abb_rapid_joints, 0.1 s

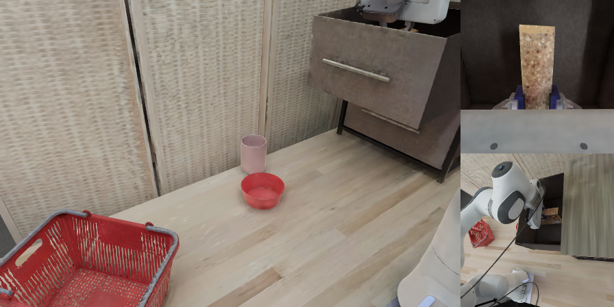R joints 9 -18 -41 -127 -15 113 -70, 388 -286 385, 0 -5 -100, -100 -1 0, 27. Camera -72 490 566, 72 -45 -53, -54 -84 -2
MoveAbsJ [8.9,-18.4,-40.7,-127.2,-15.2,113.1,-70.1], vmax, fine, tool0;
g_MoveTo 26.8;

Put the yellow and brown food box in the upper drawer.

MoveAbsJ [8.8,-17.7,-41.3,-129.2,-15.3,115.9,-70.3], vmax, fine, tool0;
g_MoveTo 23.9;
